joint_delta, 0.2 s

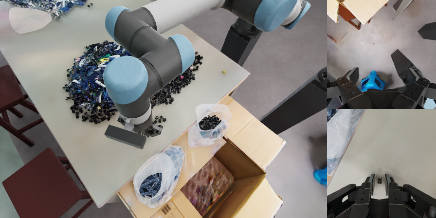R joints -179 -28 22 -84 -90 -29, 864 -98 20, 0 0 -100, 50 -86 0, 20. L joints -205 -114 98 -72 -90 18, 326 247 284, -2 0 -100, -68 -73 1, 85. Camera 938 85 552, -30 -34 -89, -75 66 0

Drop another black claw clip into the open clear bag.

R500505474522500500480
